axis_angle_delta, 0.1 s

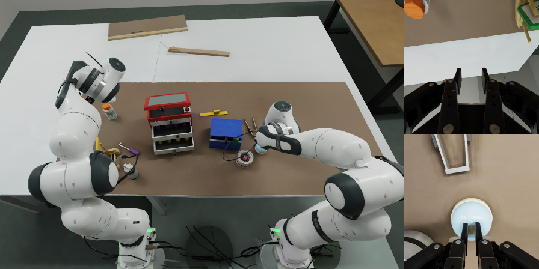R 432 -280 51, 0 0 -100, 5 -100 0, 13. L 546 614 279, 4 68 -73, -99 13 7, 33. Camera -143 49 1130, 51 0 -86, 0 -100 -1

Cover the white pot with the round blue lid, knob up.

right position: -0.5 0.3 3.1; rotation: 0.25 0.23 0.94 1.9; gripper: 0.0
left position: 0.0 0.0 0.0; gripper: 3.4
